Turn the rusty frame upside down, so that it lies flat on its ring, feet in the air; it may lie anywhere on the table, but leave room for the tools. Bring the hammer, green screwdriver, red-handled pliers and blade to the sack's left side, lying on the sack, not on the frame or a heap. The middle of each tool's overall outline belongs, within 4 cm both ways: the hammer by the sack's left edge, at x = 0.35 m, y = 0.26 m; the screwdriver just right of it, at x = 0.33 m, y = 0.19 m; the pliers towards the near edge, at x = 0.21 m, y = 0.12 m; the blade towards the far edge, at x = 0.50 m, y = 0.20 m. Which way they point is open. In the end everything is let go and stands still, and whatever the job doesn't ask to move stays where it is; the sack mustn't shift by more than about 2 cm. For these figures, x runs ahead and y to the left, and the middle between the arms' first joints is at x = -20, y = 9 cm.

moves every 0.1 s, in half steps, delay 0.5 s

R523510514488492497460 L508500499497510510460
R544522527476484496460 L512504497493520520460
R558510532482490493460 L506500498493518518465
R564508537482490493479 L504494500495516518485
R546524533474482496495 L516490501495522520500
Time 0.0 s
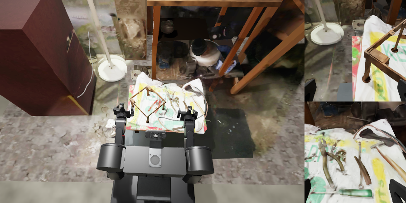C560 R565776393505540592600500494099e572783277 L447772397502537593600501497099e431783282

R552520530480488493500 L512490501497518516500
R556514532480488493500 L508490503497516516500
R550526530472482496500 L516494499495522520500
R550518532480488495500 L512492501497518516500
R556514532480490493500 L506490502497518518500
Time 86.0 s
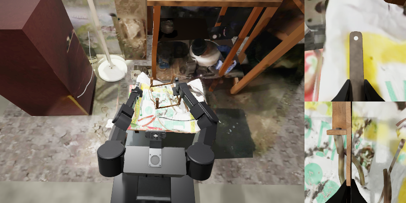C560 R550784434490596528598504522003e594732353 L469810462516560579598500481017e441746358

hold
L500498502502500500524
L500498502502500500524
L500498500500500500521
hold
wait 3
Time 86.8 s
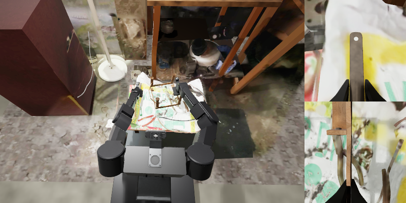C560 R550784434490596528598504521003e594732353 L469810462516559579598500481036e441746358

L498472494
L495442490
L496450494506502496500
L482464475
L473470452498496500500
L468458442
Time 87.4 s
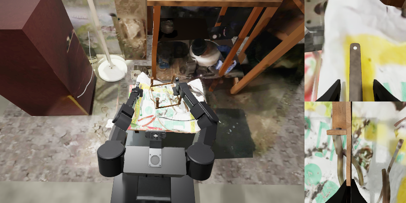C560 R550784434490596528598504521003e594732353 L470808462515561577598500481039e439747357

R478518502e485496511 L464462439502496498500
R456534505e465504518 L466462439504494498500
R440544504 L467472433504494500500
R444532498 L475490454
R448540494498498500497 L469488456502496502500
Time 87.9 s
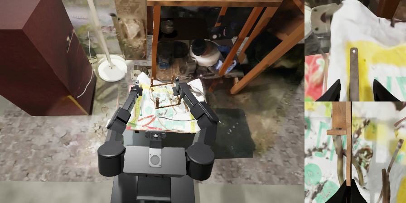C560 R550784434490596528598504521003e592732353 L468797454515561578598500481039e429754348

R454552497 L462482445500494500500
R448566494494502498497 L455478431500494500500
R455556485494500500497 L461494451
R467548486 L469486456502496502500e479516454
R485546491 L466480445502494502500e476518448
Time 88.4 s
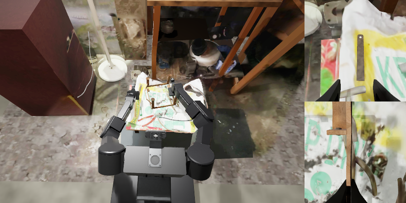C560 R540789436489595530598504522003e585733356 L463791443513560579599498485039e419761336

R491552491 L459482429500492500500
R489544485 L466494449500494504500
R481540483494496500497 L465484455502496504500
R479534486 L464480445500494502500
R481536489 L453482434500492502500
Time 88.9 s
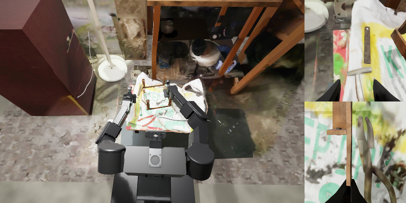C560 R533797438490595530598504520003e578736358 L456786430510560579599497489039e412764326

R483530487 L463492451500494502500
R485526485 L475488462
R487524485 L474488466502496504500
R487524485 L469492464500494504500
R485524485 L472496468
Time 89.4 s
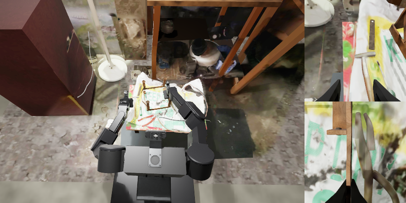C560 R532803438490595529598504519003e575737358 L449783416506562578600498494039e406766316

R483522485 L478494474
R483522483 L477498478
R483520483 L479500480
R485520485 L479500480498496502500
R485520485 L479500480
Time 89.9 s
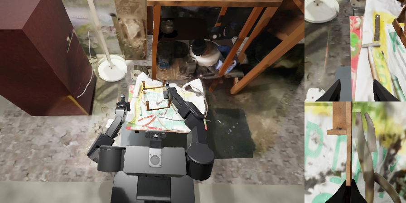C560 R533804438491595529598504519003e574737359 L446780409505561579600498495039e402766309

R485520485 L479500482500496504500
R487518487 L481502487
R492510493 L485504491
L486504495
L484506495
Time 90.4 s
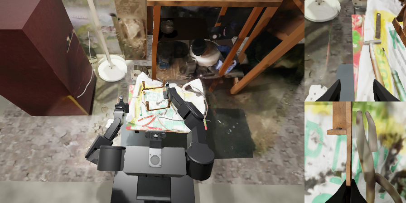C560 R532805437490595529598504519003e573737359 L444778406505561579600498496039e400766306

L484504495
L484506493
L488504495
L494502498
hold
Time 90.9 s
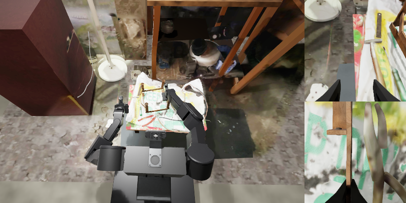C560 R530808436490596527598504520003e572738358 L444778405504561579600498497039e400765305

hold
hold
hold
hold
R502508502
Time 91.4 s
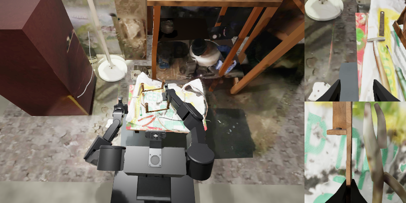C560 R530808436490596527598504520003e572739358 L442779404502562579600499498039e399765304

R502518504
R502522502
R502520500
R502518498
R502512498
R500514496
R498518496
R496518496
R496514494
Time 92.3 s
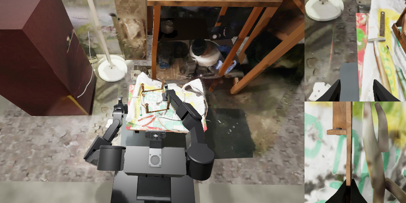C560 R531811437490595528598504520003e570739359 L442779404502562579600499498039e399765304

R498510494
R498508494
R500506494
R498506494
R498506494
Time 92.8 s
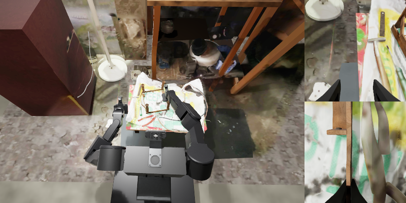C560 R531814437490595528598504520003e568739359 L442779404502562579600499498039e399765304

R498506494
R498506496
R498504496
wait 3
R500504500
R500506500
R500506500
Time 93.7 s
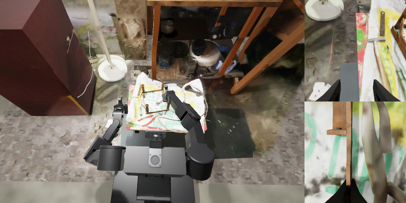C560 R531814436490596528598504520003e568739359 L442779404502562579600499498039e399765304

R500506500
R502504500
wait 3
R500502500500502500521
R498500500500502500521
R500502498500500500517
R508506497
R514506497
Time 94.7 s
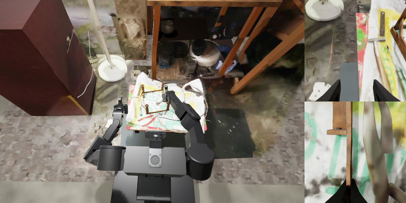C560 R531815436490596528598504520003e568739359 L442779404502562579600499498039e399765304

R510506497
R508504499
R513474491
R515446483
R507410484
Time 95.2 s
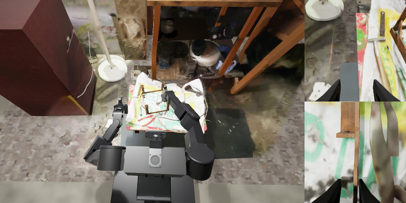C560 R529814437489595528598505521022e569739358 L442779404502562579600499498039e399765304

R493394483
R483380491506494502500
R486372501508496503500
R513378489518498503500
R536394467526500504500
R550440443524500502500
R541480433520498501500
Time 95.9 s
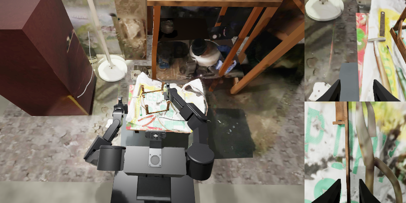C560 R533797431491597525598504518022e582737356 L442779404502562579600499498039e399765304

R529496428518496503500
R531488432520498503500
R543482439522502504500
R540484443520500503500
R521494457510498501500
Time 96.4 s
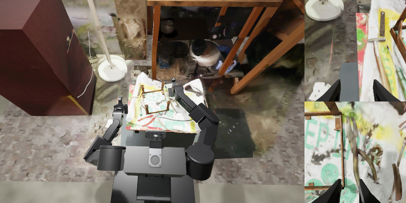C560 R543776425492591541599501516022e598734348 L442779404502562579600499498039e399765304

R517494465508500501500
R516488473512500501500
R519496465508500501500
R522502470506502500500
R512496479506500502500
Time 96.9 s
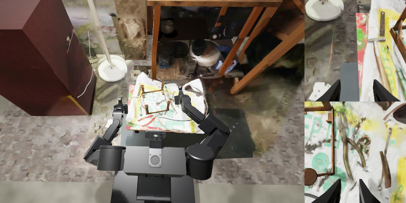C560 R552774411491583555599501515022e611738335 L442779404502562579600499498039e399765304

R509496483504500500500
R511498485504500500500
R511500485506500500500
R511502483
R509502483502502500500
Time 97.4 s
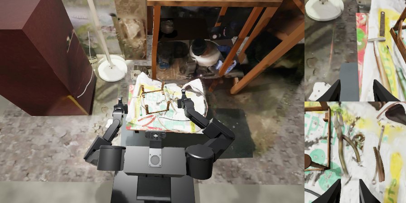C560 R556772406491579561599500514022e616739328 L442779404502562579600499498039e399765304

R507498490
R503502492
R500504494
R502504496
R502502496
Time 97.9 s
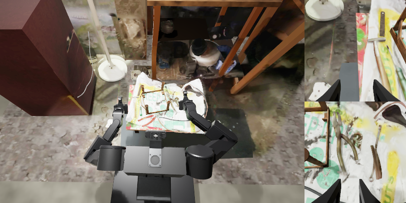C560 R558771404491577564599500513022e619739325 L442779404502562579600499498039e399765304

R502502496
R500502496
hold
hold
hold
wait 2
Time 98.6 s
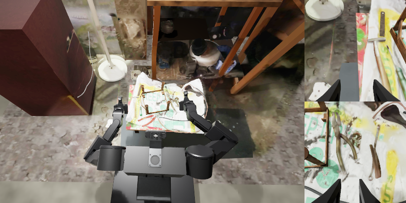C560 R558771403491576564599500513022e619739324 L442779404502562579600499498039e399765304

hold
hold
hold
hold
hold
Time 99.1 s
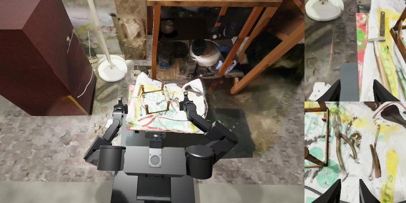C560 R558771403491576564599500513022e619739324 L442779404502562579600499498039e399765304

hold
hold
hold
hold
hold
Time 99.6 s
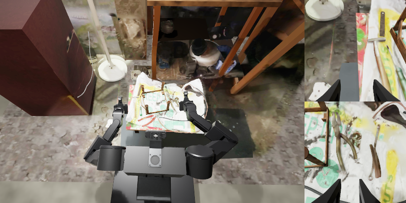C560 R558771403491576564599500513022e619739324 L442779404502562579600499498039e399765304

done
